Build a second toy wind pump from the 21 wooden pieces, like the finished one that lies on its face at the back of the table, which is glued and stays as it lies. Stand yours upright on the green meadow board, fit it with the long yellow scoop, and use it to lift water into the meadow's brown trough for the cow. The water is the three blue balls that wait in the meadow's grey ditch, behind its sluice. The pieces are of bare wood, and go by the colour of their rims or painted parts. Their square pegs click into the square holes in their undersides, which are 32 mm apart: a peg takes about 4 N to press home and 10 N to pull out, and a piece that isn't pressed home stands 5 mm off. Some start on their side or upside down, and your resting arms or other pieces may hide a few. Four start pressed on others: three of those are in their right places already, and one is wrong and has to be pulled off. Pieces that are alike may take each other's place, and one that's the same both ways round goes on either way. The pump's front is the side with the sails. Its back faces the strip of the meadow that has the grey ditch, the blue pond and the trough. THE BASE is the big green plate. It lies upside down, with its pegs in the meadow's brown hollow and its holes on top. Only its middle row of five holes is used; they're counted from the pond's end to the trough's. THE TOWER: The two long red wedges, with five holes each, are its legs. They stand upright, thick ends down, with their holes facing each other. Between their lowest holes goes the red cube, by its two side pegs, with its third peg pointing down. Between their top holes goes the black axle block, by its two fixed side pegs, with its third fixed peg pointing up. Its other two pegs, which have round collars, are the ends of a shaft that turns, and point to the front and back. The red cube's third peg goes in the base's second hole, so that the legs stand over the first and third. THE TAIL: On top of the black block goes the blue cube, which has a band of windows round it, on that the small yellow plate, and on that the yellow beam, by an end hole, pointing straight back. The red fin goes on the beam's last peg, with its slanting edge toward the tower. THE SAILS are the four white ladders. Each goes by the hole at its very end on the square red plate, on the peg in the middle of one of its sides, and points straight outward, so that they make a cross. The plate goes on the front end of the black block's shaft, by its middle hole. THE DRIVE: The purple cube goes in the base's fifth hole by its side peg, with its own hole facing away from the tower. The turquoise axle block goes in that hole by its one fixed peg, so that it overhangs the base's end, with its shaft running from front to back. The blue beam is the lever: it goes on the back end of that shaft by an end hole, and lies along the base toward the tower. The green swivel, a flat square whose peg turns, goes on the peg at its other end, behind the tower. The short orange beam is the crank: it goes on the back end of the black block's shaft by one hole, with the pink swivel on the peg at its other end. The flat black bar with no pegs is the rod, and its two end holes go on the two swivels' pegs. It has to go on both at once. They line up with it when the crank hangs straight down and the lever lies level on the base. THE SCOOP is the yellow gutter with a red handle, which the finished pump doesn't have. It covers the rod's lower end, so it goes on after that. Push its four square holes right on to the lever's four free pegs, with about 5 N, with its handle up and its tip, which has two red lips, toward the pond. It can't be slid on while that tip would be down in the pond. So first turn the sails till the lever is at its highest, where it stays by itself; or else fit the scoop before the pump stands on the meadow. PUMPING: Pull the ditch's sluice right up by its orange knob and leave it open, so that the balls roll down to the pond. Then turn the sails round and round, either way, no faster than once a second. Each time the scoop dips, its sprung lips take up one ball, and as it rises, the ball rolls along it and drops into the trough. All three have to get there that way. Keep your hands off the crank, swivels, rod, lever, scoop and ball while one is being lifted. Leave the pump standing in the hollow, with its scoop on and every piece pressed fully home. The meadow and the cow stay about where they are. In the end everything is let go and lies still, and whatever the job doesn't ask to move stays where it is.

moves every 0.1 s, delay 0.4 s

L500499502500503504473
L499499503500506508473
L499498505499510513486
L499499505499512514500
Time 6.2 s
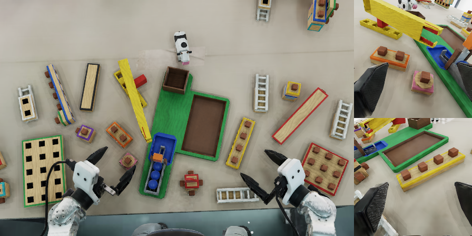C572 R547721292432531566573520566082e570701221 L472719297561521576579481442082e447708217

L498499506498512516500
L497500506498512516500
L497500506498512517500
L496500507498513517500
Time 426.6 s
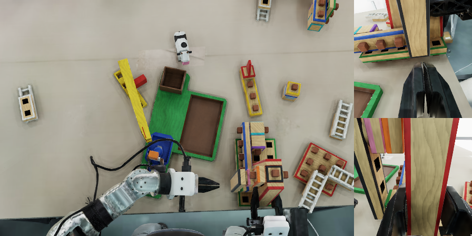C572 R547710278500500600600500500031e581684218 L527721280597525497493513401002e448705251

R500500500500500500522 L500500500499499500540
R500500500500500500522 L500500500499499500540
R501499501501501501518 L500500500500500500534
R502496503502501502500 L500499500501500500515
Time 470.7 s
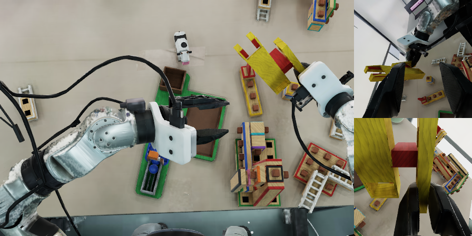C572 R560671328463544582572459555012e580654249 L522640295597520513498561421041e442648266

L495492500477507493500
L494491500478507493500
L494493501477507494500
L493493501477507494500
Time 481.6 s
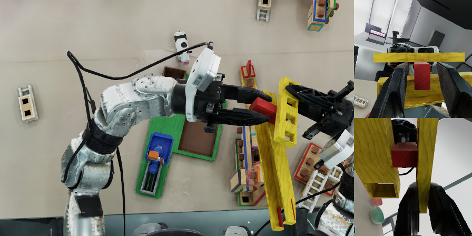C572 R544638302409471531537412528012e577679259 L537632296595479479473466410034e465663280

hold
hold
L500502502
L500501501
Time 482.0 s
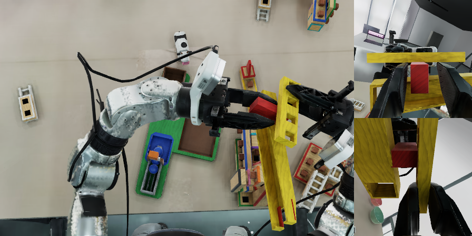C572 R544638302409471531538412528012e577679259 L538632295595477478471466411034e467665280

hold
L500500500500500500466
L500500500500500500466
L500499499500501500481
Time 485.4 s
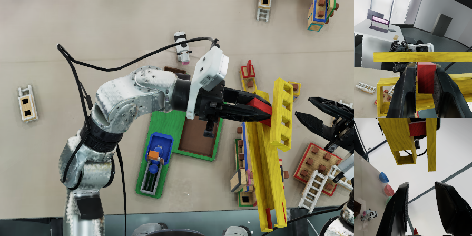C572 R554650299410477538539417540032e580683250 L537634296597496477477469408015e466656279

R504525501486502500500 L496525506505499513490
R504525501486502500500 L496527504506499514490
R506532502483503500500 L494533505507499516490
R505526501486503500500e504495489 L495527504506499514490
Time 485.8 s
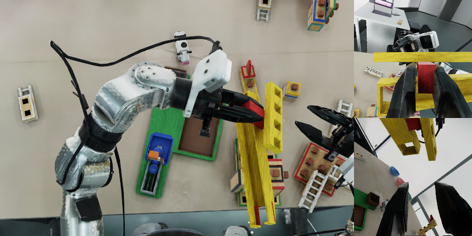C572 R557660299411484544540426554032e582684244 L535642297596513477482470406015e466653278

R505528502485503500500e504494491 L495530505506499514490
R506532502483503501500 L494535506507499516490
R506525502486503501500 L495528505505500513490
R506526502486503500500 L494531506505499513490
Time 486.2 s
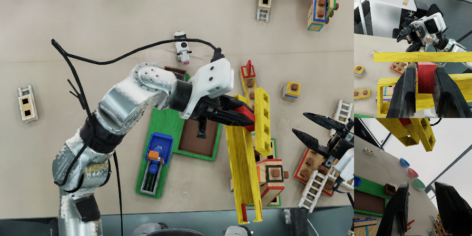C572 R558669299413493548541438566032e582685240 L534652298593530478486474404015e465652278

R507531502483503500500 L494536507506499515490
R507528501485503500500 L495531506506499513490
R507530501484503499500 L494533507506499513490
R507531501484503499500 L494537506506499513490
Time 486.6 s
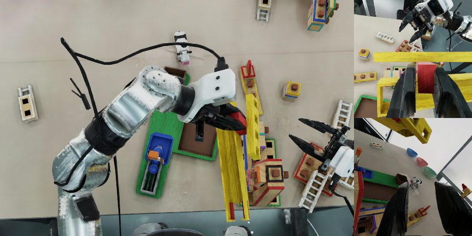C572 R560678299414502551543450575032e583684237 L532662299586546480490478403015e465653278

R506530501484503499500 L494536506506499513490
R506529501485503499500 L495536506507499513490
R506530500484503500500 L494538507507499513490
R507530500484503500500 L494540507506499513490
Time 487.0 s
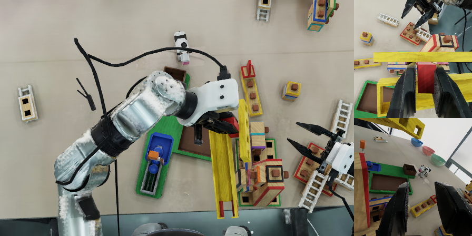C572 R561686300415509552545462581032e583684237 L531671300579558483492481402015e465654279

R507532500484503500500 L495540506506499512490
R507533500483503499500 L496541506506499511490e505520503
R507532500484503499500e499498509 L496539506506500510490e505520502
R506530499485503499500 L498534507506499508490
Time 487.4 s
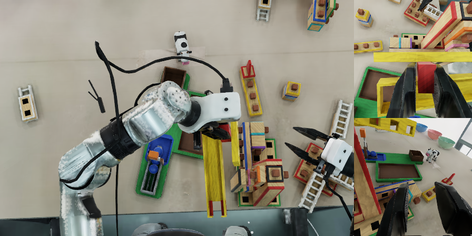C572 R563696300417521552548480585032e583684238 L529687301568572487495486401015e466658279

R505526499486503500500 L500527507506499507490
R505520500489503501500 L501524504504499506490
R504518500490502500500 L500520505504499505490
R503516499492501499500 L502515505503498503490
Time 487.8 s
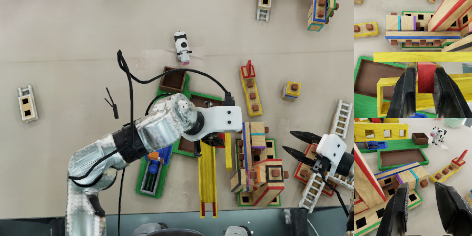C572 R564705301418530550550493586032e582685240 L528700301559580488496489401015e468664280

R502513499493501499500 L504511504503499502490
R501511498494501499500 L505507503
R501509499495501499500 L504507504
R500508500496501500500 L504506503
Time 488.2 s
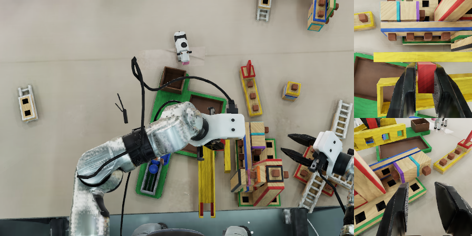C572 R565712302420536547552505585032e581685243 L529709301553584491496493400015e470667280

R501508500496501500500 L504506503
R501508500496501499500 L504506503
R501505499497501499500 L502505503
R501503499 L500503504
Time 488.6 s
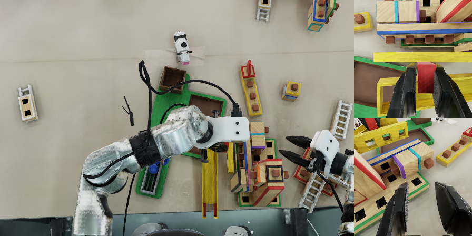C572 R564715301420539545553511584032e581686244 L531712301552585492496494400015e472669280

L498501504
R502501500 L498500504
R502501500 L498500504
R502501500 L498500504
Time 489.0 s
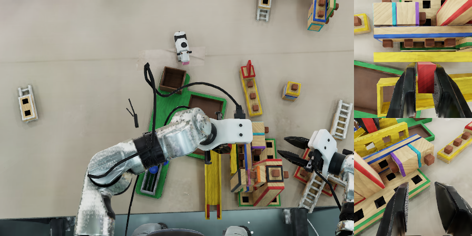C572 R564717302420541544553514583032e580686245 L533714301552585492496494400015e474670280

L498500503
L499500502
hold
hold
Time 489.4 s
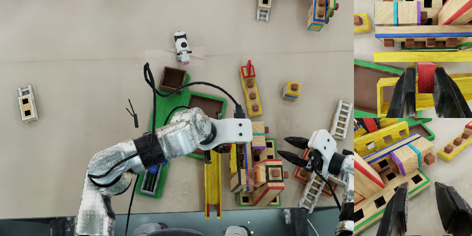C572 R564718302420541544554514583032e580686245 L533714301552585493496494400015e474670280

hold
hold
R500500500500500500474
R500500500500500500474
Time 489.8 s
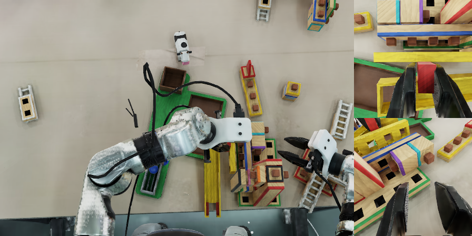C572 R564718302420541544554514583032e580686245 L532714302552585494497495400015e474670280

R500500500500500500486
hold
hold
hold
hold
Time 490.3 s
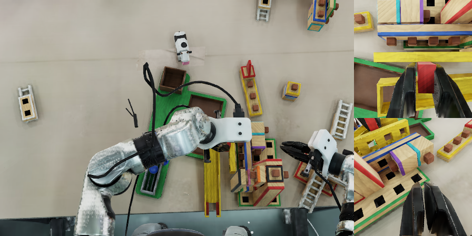C572 R564718302420541544554514583005e580686245 L532714302552585494497495400015e474670280

R494502502500500499500
R488504504499499499500
R486504504
R487503502
R487502500
R489501499
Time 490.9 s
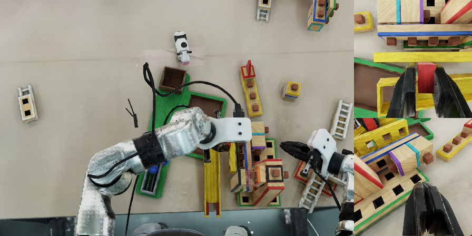C572 R563718302421542545554514583002e580686245 L532714302552585494497495400015e474670280

R491500499
R491499500
R492499500
R493499500
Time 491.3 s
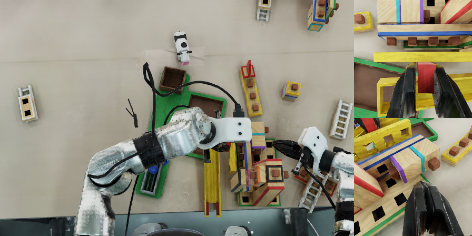C572 R559719303421543544554514583002e580687245 L532714302552585494497495400015e474670280

R495499500
R496499499
R497499499
R497499499
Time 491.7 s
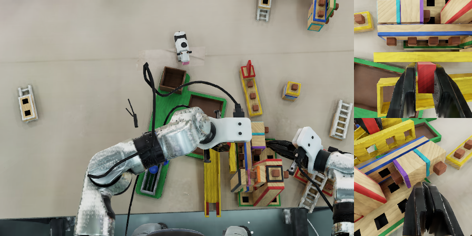C572 R557719303421543543553514583002e580687244 L532714302552585494497495400015e474670280

R498499500
R498499500
hold
hold
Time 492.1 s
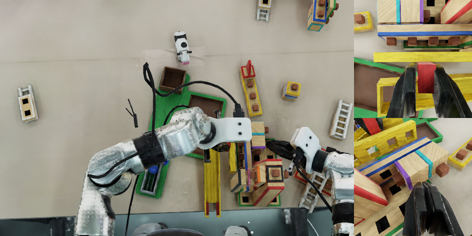C572 R556719303421543543553514583002e580687244 L532714302552585494497495400015e474670280

hold
hold
hold
hold
L503502500500502502490
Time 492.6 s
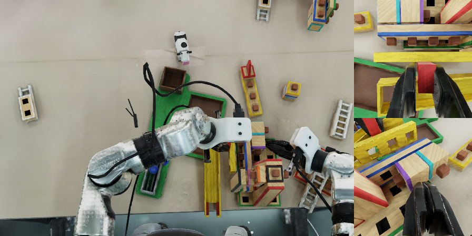C572 R556719303421543543553514583002e580687244 L532714302552585494497495400015e474670280

L505503501501504503490
L504503502502504503490
L501503502502502502490
L500505500
L500505499
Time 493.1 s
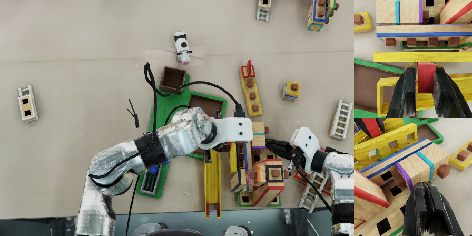C572 R555719303421543543553515583002e580687244 L533715301551586493496495400015e475670280

L500504499
hold
hold
hold
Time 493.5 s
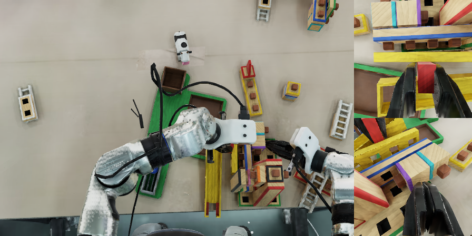C572 R555719303421543543553515583002e580687244 L534716301549587493493495400015e477670280

R501502499499500499500 L501501500
R501504498 L502502500501501501490
R501504498 L503501501
R501503498 L503500502
R501502499 L503499502
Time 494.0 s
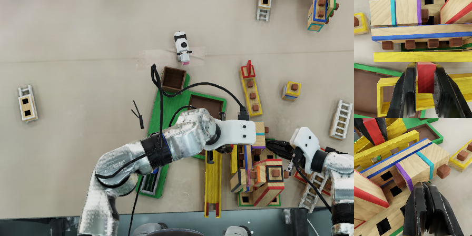C572 R555719303421543543553515583002e580687244 L534717301549587493493496400015e477671280

R501502499 L504498501
R501502499 L504498501
R501502499 L504498501
R501502499 L504498500
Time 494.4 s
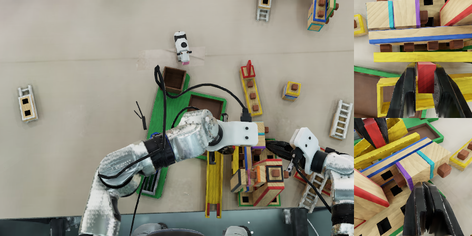C572 R555719303421543543553515583002e580687243 L535718301548587493493496400015e478671279

L503498500501499500490
L503499500501498499490
L503499499
L503498498499497499490
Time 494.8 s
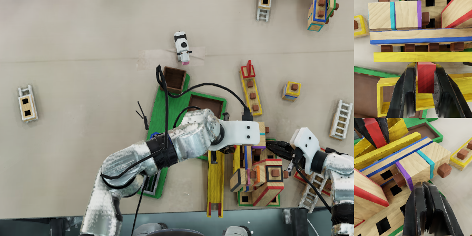C572 R556720303421543544554515583002e580687243 L536718301548588493493496400015e479671279

L502499499499497500490
R498499500 L504499498
R497499500 L506498497
R496499500500499501500 L506497497500500498490
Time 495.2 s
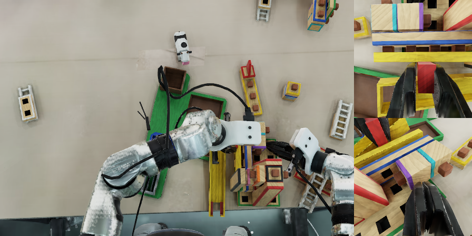C572 R556720303421544543554515583002e580687243 L536717302548588495495498400015e480671279

R494498499 L508496496
R494498499 L508496496499502497490
R493498499501498502500 L509496496499502497490
R492498499501497503500 L511495495500502497490
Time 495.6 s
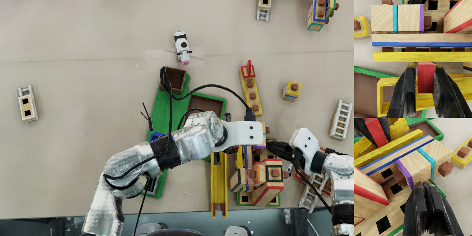C572 R556720302421544543554515583002e581687243 L537717302547588496497497400015e481671279

R493498499501497503500 L509495497500502497490
R493498499500497503500 L507495498
R493498499500498502500 L507495497500502497490
R493498499500498502500 L507495498501502498490
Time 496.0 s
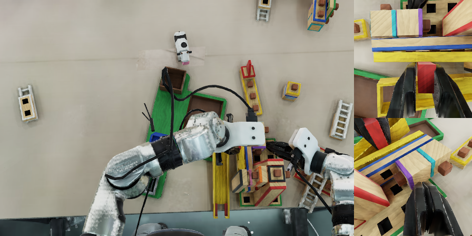C572 R555720302422544543554514583001e581687243 L538717301548588496497497400015e481671279

R493498499501498502500 L507495497501502498490
R494498499501498502505 L507495498501502498490
R494498499501498502505 L507495497501502497490
R494498499501498502500 L507495498501502497490
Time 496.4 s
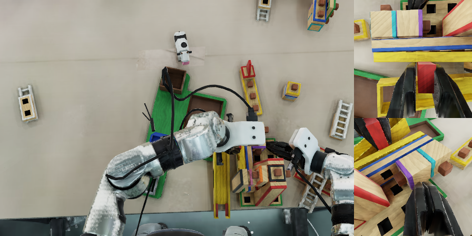C572 R555720303421544543554515583001e580687243 L538717301548588496497497400015e482671279

R494498499501498502500 L507495497500502497490
R494498499501498502500 L507495496500502497490
R494498499501498502500 L507495497500502497490
R494498499500498502500 L508495496500502497490
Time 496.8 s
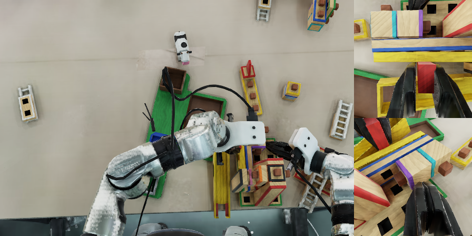C572 R555720303421544543554515583001e581687243 L538717301548588496498497400015e482671279

R492499497500497502500 L510494495501503496490
R489500496499496503500 L512493494501504495490
R488501496499496503500 L512492492501504495490
R489501496499496503500 L512492493501504495490
R490500496499497503500 L512493492500504495490
R490500496499497502500 L512493493500505495490
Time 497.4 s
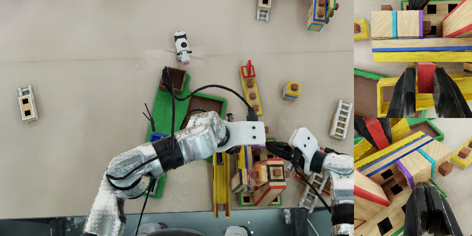C572 R555720303421544543554515583001e580687243 L538717301548588496498497400015e482671279

R490500496499497503500 L512493493500505495490
R490500496500497503500 L512493493501504495490
R491500496500497503500 L512493493501504495490
R491500496500497503500 L512493493500504495490
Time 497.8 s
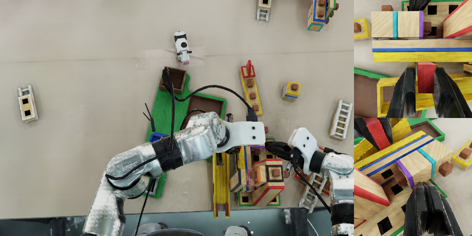C572 R555720303421544543553515583001e580687243 L538717301548588497498498400015e482671279

R491500496499497503500 L513493493500505496490
R491500496499497503500 L513493493500505496490
R491500496499497503500 L513493493501504495490
R491500496499497503500 L512493493501504495490
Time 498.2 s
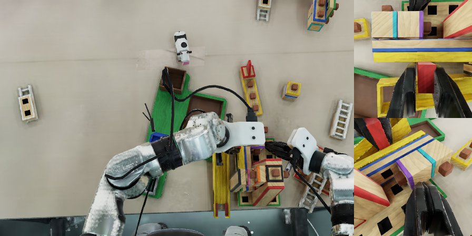C572 R555720302421544543554514583001e581687243 L538717301548588497498498400015e481671279

R491500496499497503500 L512493493501505495490
R491500496499497503500 L513493492500505495490
R491500496499497503500 L513493493500505495490
R495501497499498502500 L510494494500504496490
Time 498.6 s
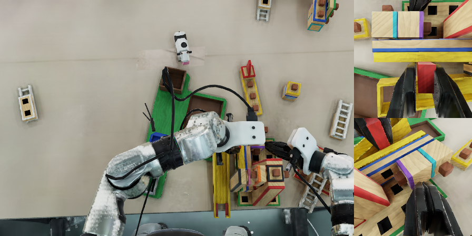C572 R555720303421544543554514583001e581687243 L538717301548588497498498400015e482671279

R498501498499499501500 L508495495500503497490
R501501498499500500500 L507496496500503498490
R502501499 L506496496500502498490
R501501499 L504498497
R501502499 L501499498500501499490
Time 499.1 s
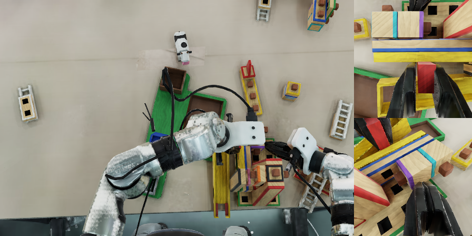C572 R555720303421544543554514583001e581687243 L538717302548588497498498400015e482671279

L500500498500500500490
hold
hold
hold
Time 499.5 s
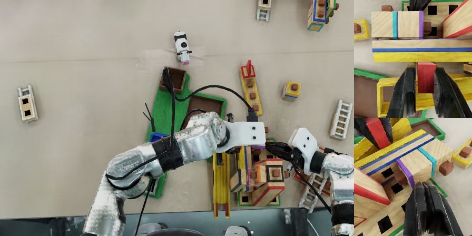C572 R555720302421545542553515583001e581687243 L538717301548588497497498400015e482671279

hold
L501500499499501500514
L501500499499501500513
L500500499499500500510
